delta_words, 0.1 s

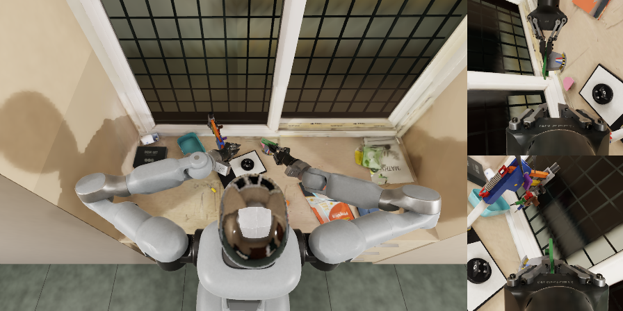R 149 1061 677, -53 30 79, 40 -74 55, 6. L 6 999 627, 51 59 63, -26 80 -54, 19. Camera 1309, -2 86 50, 100 2 0

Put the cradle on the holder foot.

R left 28 up 11 near 9 tipaway 2 ccw 4 close 6 L left 1 down 1 away 1 tipaway 0 close 1
